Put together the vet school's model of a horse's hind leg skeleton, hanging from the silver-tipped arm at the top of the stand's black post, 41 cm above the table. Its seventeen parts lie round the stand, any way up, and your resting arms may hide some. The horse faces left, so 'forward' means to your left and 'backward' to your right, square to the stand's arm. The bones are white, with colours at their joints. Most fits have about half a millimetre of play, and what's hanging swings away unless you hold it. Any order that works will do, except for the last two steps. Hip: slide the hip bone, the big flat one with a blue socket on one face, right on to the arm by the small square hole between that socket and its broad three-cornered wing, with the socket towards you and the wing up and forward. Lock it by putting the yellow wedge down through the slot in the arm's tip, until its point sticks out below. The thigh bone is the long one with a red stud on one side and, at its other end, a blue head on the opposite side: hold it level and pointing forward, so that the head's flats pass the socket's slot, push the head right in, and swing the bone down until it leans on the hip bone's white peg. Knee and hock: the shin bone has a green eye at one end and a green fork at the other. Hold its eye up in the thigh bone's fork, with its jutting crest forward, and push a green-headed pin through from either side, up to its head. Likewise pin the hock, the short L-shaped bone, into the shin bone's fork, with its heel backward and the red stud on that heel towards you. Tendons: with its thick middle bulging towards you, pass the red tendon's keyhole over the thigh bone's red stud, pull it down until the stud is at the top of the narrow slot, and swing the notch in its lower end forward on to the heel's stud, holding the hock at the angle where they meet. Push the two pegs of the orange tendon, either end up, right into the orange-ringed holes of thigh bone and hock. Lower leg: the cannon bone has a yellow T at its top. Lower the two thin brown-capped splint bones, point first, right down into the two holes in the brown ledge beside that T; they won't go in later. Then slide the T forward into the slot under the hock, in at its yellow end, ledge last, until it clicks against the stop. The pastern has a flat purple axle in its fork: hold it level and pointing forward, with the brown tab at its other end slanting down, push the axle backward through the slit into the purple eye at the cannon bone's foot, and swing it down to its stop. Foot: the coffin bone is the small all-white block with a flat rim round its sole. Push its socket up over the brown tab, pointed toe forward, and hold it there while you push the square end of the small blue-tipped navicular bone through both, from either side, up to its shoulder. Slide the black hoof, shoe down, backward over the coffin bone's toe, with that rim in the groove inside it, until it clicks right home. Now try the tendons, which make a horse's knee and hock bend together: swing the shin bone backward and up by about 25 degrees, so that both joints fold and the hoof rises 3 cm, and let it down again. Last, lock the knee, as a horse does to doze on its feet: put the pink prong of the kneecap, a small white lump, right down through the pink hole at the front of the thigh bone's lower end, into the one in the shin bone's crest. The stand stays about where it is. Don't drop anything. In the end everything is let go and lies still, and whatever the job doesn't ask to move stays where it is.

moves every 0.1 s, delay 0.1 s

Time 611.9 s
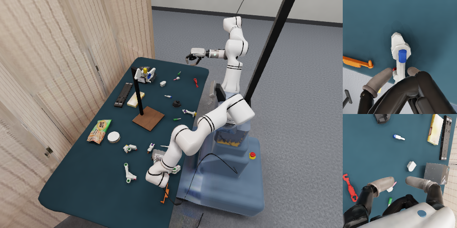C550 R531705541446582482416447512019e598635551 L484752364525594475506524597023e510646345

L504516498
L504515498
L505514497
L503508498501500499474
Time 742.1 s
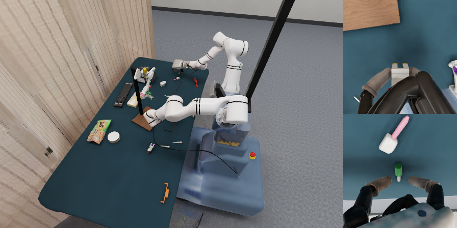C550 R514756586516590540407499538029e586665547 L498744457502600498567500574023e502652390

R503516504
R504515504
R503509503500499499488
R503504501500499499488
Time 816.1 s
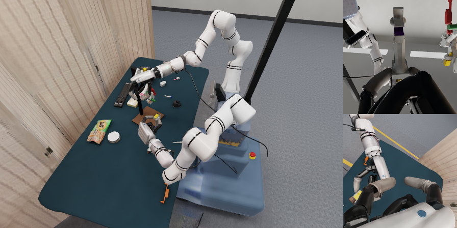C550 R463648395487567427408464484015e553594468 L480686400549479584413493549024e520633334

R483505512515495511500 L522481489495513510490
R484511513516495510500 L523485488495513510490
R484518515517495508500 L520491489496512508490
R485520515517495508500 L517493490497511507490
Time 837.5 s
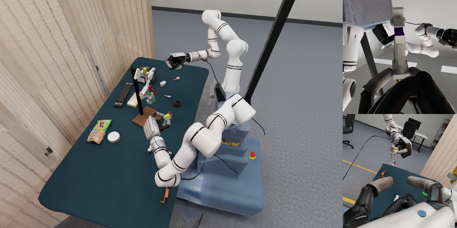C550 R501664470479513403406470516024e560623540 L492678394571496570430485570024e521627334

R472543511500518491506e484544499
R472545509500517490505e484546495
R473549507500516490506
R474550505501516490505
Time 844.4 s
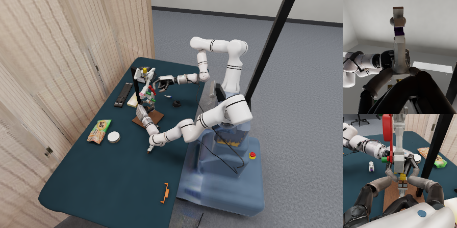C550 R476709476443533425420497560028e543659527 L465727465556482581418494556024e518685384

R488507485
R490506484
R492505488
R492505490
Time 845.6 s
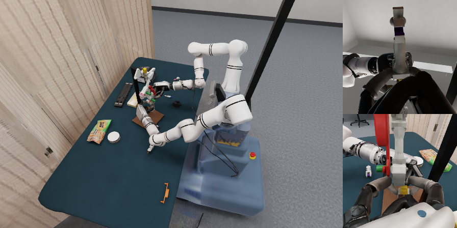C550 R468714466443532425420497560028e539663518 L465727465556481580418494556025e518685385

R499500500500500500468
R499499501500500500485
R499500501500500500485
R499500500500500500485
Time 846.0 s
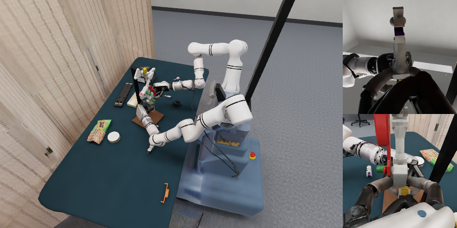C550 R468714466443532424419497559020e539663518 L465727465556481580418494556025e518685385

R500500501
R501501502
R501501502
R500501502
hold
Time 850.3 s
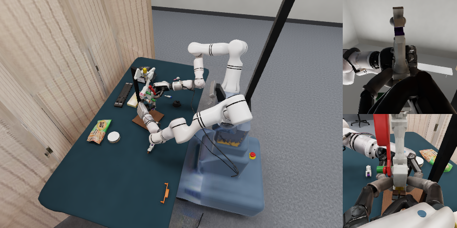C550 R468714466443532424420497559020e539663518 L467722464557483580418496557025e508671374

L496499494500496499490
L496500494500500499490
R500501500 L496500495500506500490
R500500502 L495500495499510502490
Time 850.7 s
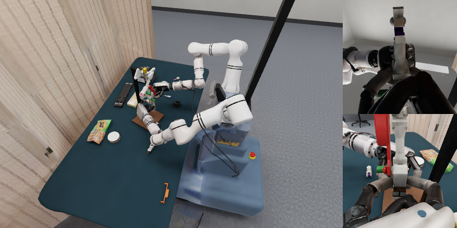C550 R468714466444532424419497559020e539663518 L466722462555481581417498556025e508671373

R500500503 L493500495498507503490
R500500504 L492500495499502504490
R499500505501502501490 L492500495500492503490
R499501506 L493500495500484502490
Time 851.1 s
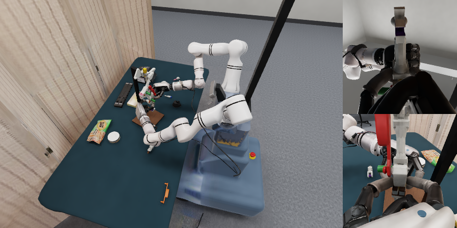C550 R468714465444532423419498558020e539663518 L466722461562483576422496563025e511676379

R500501506 L493499494499494497490
R500501504 L495500496499509497490
R500501505 L495501499499502503490
R500501505 L498501500499490504490
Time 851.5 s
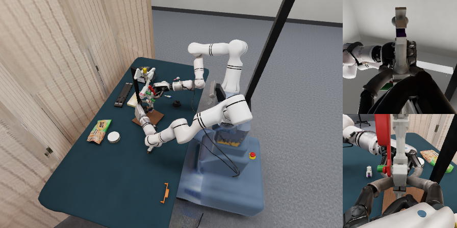C550 R468714466443531424419497559020e539664518 L464722460559482578420497560025e509674376

R500501504 L498501498499495499490
R500501504 L497501497499506498490
R500501505 L496501498499504502490
R500501505 L497501499499497503490
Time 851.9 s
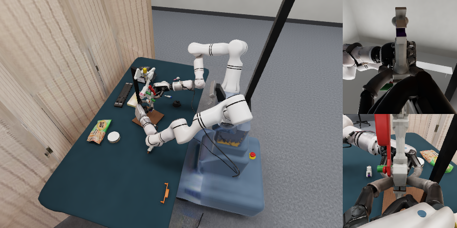C550 R468714466443531424419497559020e539664518 L464722460559482579420497559025e509673375

R500501504 L497501498499496500490
R500501504 L497501498
R499501504 L497501498
R499501504 L497501498
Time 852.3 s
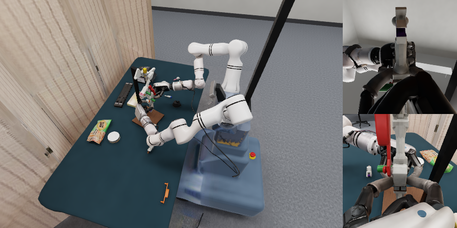C550 R468714466443531424419497559020e539664519 L464722460557482580418497558025e508672374

R499501504 L497501498
R500501504 L497501498
R500501505 L497501498
R499501505 L497501498
R499501504 L497501498
R500501504 L497501498
R500501504 L497501498
R500501505 L497501498
R500501505 L497501498
R500501504 L496501499500503501490
R500501504 L496500499499507501490
R499501505 L496500499499497503490e497494494
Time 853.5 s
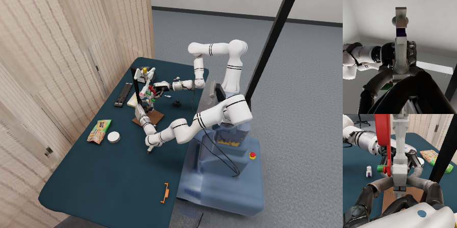C550 R468714466443531424419497559020e539664519 L464722460560481578421499561025e509673375

R499501505 L497501499499486504490
R500501504 L496500497500493498490e492485483
R500501504 L496500497499505497490
R500501505 L496500498498503502490
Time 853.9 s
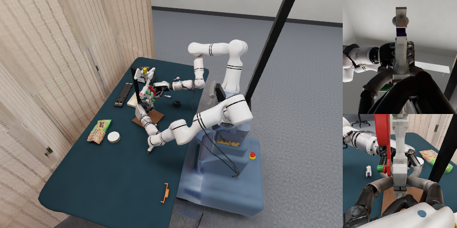C550 R468714466443531424419497559020e539664519 L464722460557481580418498558025e508672373

R500501505 L496500499499496504490
R500501504 L496500497500496500490
R500501504 L496500497
R500501504 L496500497
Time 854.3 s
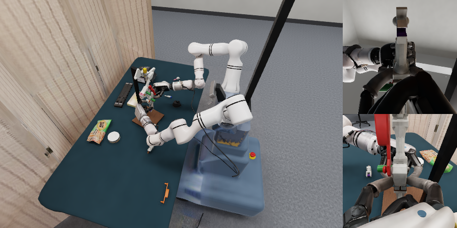C550 R468714466443531424419497559020e540664519 L464722460557483580418497558025e508672374

R500501504 L496500498
R500501504 L496500498
R500501504 L496500498
R500501504 L496500498
R500501504 L496500498
R500501504 L496500498
R500501504 L496500498
R500501504 L496500498
R500501504 L496500498
R500501504 L496500498
R500501502 L498500499
R500500500500500500490 L500500500500500500490
R500500500500500500518 L500500500500500499519
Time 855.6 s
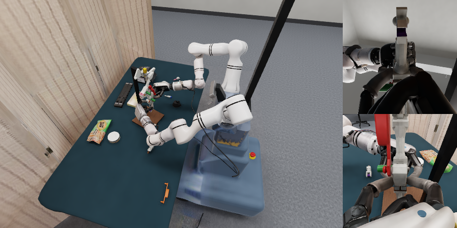C550 R468714466443531424419497559020e540664519 L464722460557483580418497558025e508672374

R500500501500500500518 L500500500500500501519
R500500501500500500514 L500500500500500501516
R498496499500500501505 L503500501500501501505
R498494499 L505501502
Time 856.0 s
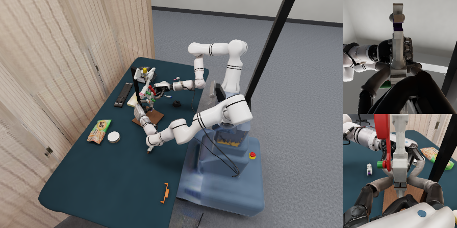C550 R469716467444533424419498559024e540664519 L463721460556482581418497557031e508672374

R497494499 L505501502
R498495499 L504501502
R498496499 L503500501
R499498499 L502500501
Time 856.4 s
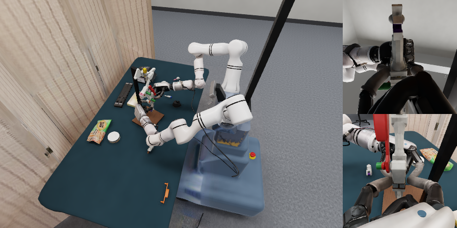C550 R469715467443532424419497559024e540664519 L464722460557483580418497557032e508672374

R503497504 L497501495
R507496509 L492502490
R508496513 L492504488
R507497512 L494504490
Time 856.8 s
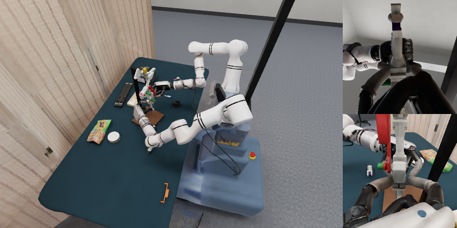C550 R470713468443532424419497559024e540663520 L462722458557482580418497557032e509674375

R506497510 L496504492
R506498508 L497504493
R505499507 L498503494
R504499507 L497503495
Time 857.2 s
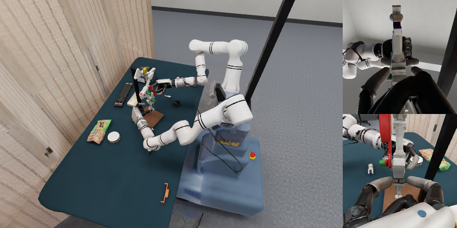C550 R472712471443532424419497559024e542661523 L459722454557482580418497557032e512678377

R504499507 L497503495
R504499506 L498503495
R503499505 L499503497
R502500503 L499502499
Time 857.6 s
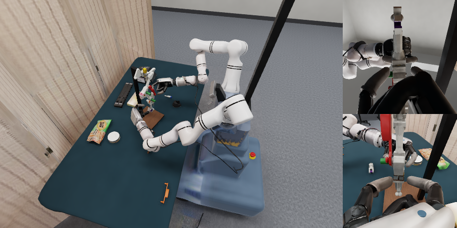C550 R474711473443532424419497559024e542660525 L458723452556483581418497557032e514681378

R501501502
hold
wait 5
R505494514503499500500 L490493489501497499500
R510487529505499501500 L480486479503494497500
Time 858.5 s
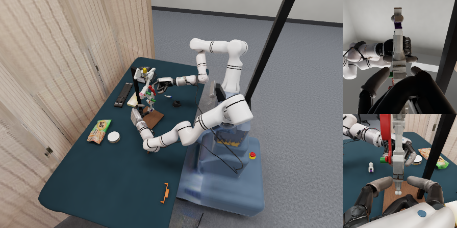C550 R474711475444532424419497559024e544658527 L458723452556483581418498557032e514681377

R512481546509500501500 L470478468504491497500
R514479551510499501500 L467474463505490496500
R514477555511499501500 L466470460506489496500
R516478554512499501500 L468470460505489497500e488472470
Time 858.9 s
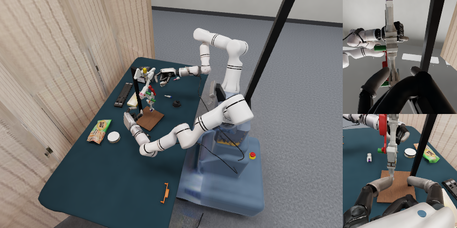C550 R480704492444540427418489557024e550646537 L447715440545475586411499547032e512677371

R516478554514498501500 L471469459505489497500e489468468
R517480553514498501500 L471466457506489497500
R520481553516498501500e538462511 L474466456505490497500
R522484553517498501500e537467507 L478467456504490497500
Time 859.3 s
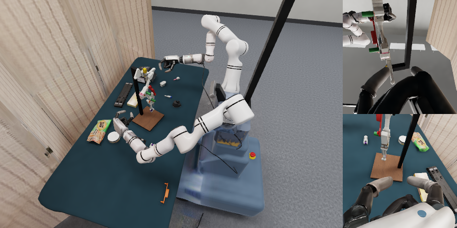C550 R486695513445552434417478551024e563628543 L436703423531467589406501533032e509666359

R526488550519498501500 L483467453503490498500
R529493545520497501500 L488468451502491499500
R533499536520497502500 L497472448499492500500
R536504529520497502500 L506475447497492500500
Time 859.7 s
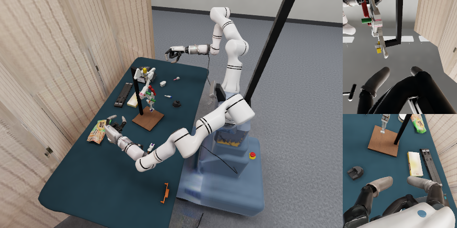C550 R497691532446566448416464541024e575620546 L430691405519463591402503521032e510654347

R540512518519497501500 L519486449492493501500
R543516513519497501500 L528495451488494502500
R548521507518497502500 L534506457486496503500
R551523505518497502500 L537513461484497504500
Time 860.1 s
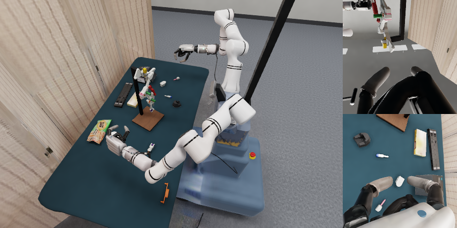C550 R514696540447578467415453525024e583625549 L439688386512477597401502513032e518639335

R546522502514498501500 L538520466483498504500
R540518502512498501500 L535523469483498504500
R522509501506499501500 L533525472483499503500
R507503500 L531526472483499503500
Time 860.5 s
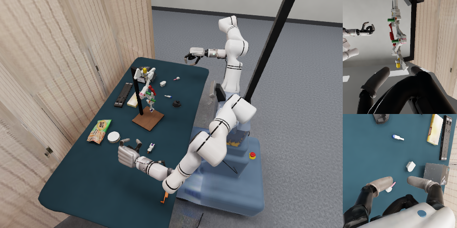C550 R530704542447582481415448512024e591635552 L452696374510500599401499510032e525632329

L529527472483499504500
L528528472483499503500
Re506499500 L526529472483499503500
Re507499500 L524529472483500503500
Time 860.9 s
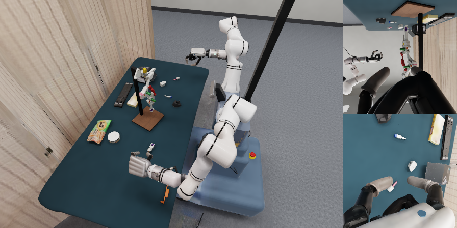C550 R532705541446582482416448512025e592636552 L465709361509530595401495511032e532630325

L524529472483500503496
L524530472483500503500
L523530471483499502500
L523530470483500502500
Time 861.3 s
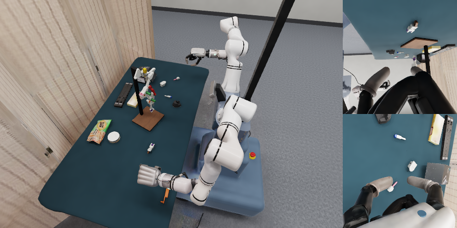C550 R532705541446582482416448512025e593636552 L475722349508555583401494514032e536631322

L523529469483500501500
L523530468483500501500
L523529468483501500500
L523530468483501500500
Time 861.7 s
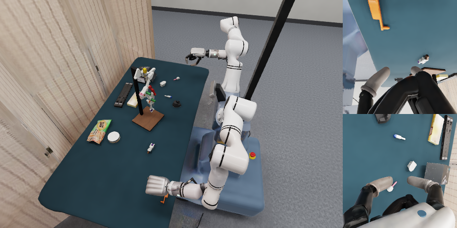C550 R531705541446582482416448512025e593636552 L483732338507573568401495516032e540635320

L520526471484501500500
L519522475487501499500
L510519488494500500500
L503519498
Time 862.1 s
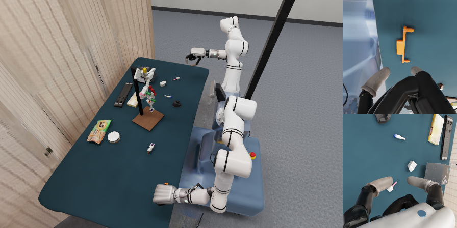C550 R531705541446582482416448512025e593636552 L492744325509587548402499520032e544640318

L500517504
L499514503
L499510502
L499506501
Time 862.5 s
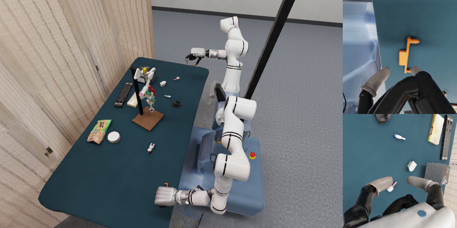C550 R531705541446582482416448512025e593636552 L492751326509587548402499519032e544646318

L499502500
hold
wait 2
L496501500
L494502500
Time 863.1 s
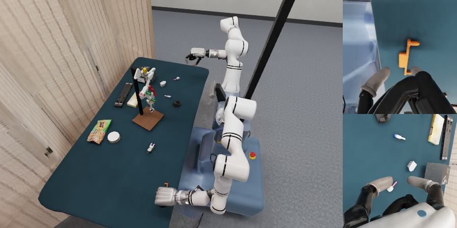C550 R531705541446582482416448512025e593636552 L492752326509587548402499519032e544648318

L494502500
L496500500
L499500501
hold
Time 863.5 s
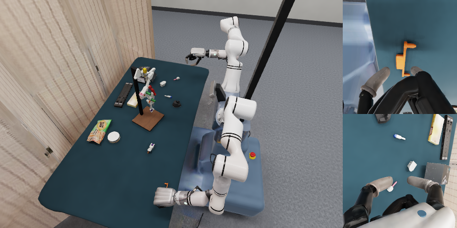C550 R531705541446582482416448512025e593636552 L491752325508587548402499519032e544649318

hold
L499506503
L500512505500501500500
L501515506
L501515506
L501514507
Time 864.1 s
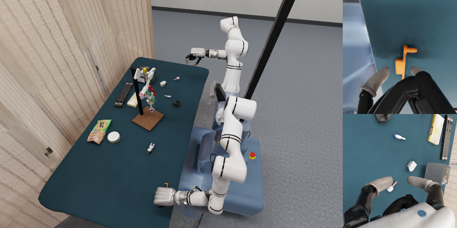C550 R531705541446582482416448512025e593636552 L491757327509587548402499520032e544653319

L501514507
L501508505500500499492
L500503501500500499492
hold
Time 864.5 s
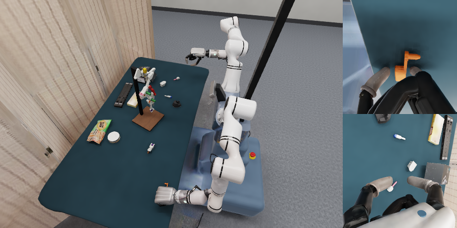C550 R531705541446582482416448512025e593636552 L491761329509587548402500520028e544656320

hold
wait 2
L500501500
L501503500
L501502500500500500477
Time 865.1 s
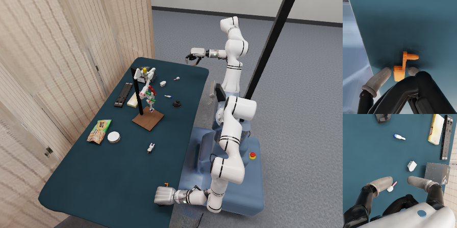C550 R531705541446582482416448512025e593636552 L491761329509587548402500520026e544656320

L501501500501500500477
L500500500500500500490
L501500500500500500490
L501500501500500500490
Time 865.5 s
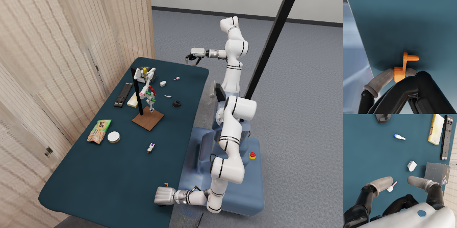C550 R531705541446582482416448512025e593636552 L491761329510587548402500520016e544657320

L500494500
L500488500
L499472499
L499458500
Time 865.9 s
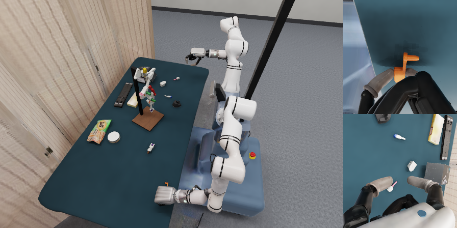C550 R531705541446582482416448512025e593636552 L492758330510587548402500520016e544653319

L498470498
L498489498
hold
hold
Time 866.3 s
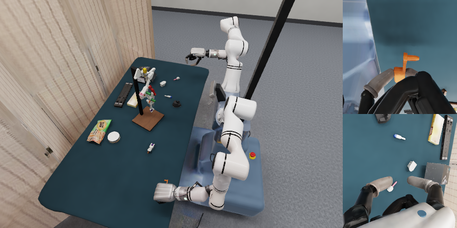C550 R531705541446582482416448512025e593637552 L491749329509587548402500520016e542644318

hold
R495499493505499504500 L491503514501502496490
R491498486509498507500 L482507528502505492490
R486497477510496510500 L474507543502508488490
R484496475512496512500 L472508549501510485490
R484495473512496513500 L472505554499510484490
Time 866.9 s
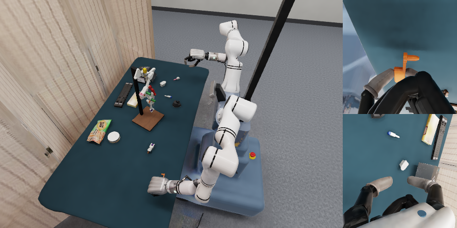C550 R527704536439579493421438500025e594644552 L485752341525584549405512527016e533641323

R484495473512496512500e506530496 L474504555496511485490
R484496474512495512500e507528495 L477500557493510485490
R485497474513495512500 L480498557491510485490
R486497473513496512500 L483493557489508486490
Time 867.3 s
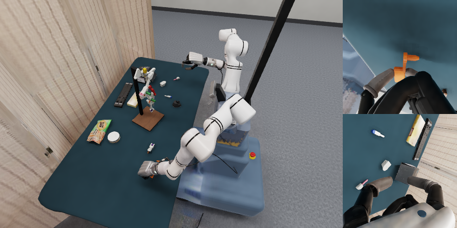C550 R521702526426567504433428481025e594655550 L475754363549578539414536537016e517635337

R485495472512495512500 L484490553486509489490
R485495472513495512500 L488484551485507490490
R485495473513495513500e496524491 L491480547483506492490
R486495472513495513500e496523490 L494474544482503495490
